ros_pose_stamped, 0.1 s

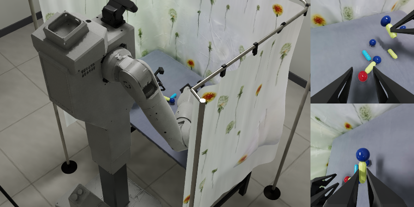R 588 -80 100, 56 48 -67, 0 -82 -58, 18. L 538 82 85, 57 -48 -67, -55 -82 12, 50. Base. Head 0 57. Camera -998 -1182 1989, 53 45 -72, 65 -76 0
right_pose: {position: {x: 0.5885, y: -0.0804, z: 0.1005}, orientation: {x: -0.911, y: 0.089, z: -0.281, w: 0.290}}
right_gripper: {position: 0.0178}
left_pose: {position: {x: 0.5378, y: 0.0816, z: 0.0853}, orientation: {x: 0.880, y: -0.243, z: 0.371, w: 0.169}}
left_gripper: {position: 0.0504}
base: {forward: 0.0000, left: 0.0000, turn_left: 0.000}
head: {pan: 0.000, tilt: 0.994}

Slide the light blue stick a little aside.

right_pose: {position: {x: 0.5886, y: -0.0838, z: 0.1025}, orientation: {x: -0.909, y: 0.090, z: -0.286, w: 0.288}}
right_gripper: {position: 0.0035}
left_pose: {position: {x: 0.5442, y: 0.0748, z: 0.0849}, orientation: {x: 0.911, y: -0.195, z: 0.334, w: 0.143}}
left_gripper: {position: 0.0280}
base: {forward: -0.0001, left: 0.0000, turn_left: 0.000}
head: {pan: 0.000, tilt: 0.993}
